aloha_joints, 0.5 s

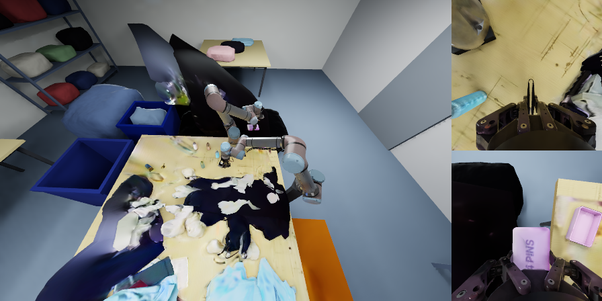R joints 231 -113 145 -123 -90 191, -293 -318 92, 0 0 -100, 77 64 0, 80. L joints 12 -51 78 -117 -90 -55, 276 -289 58, 0 0 -100, 39 92 0, 19. Camera 751 66 1152, -46 -34 -82, -59 80 0
[0.203, -0.884, 1.353, -2.035, -1.579, -0.957, 0.22, 4.025, -1.966, 2.527, -2.140, -1.574, 3.336, 0.91]

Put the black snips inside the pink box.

[-0.039, -1.034, 1.580, -2.103, -1.576, -0.930, 0.00, 4.025, -1.966, 2.527, -2.140, -1.574, 3.336, 0.74]
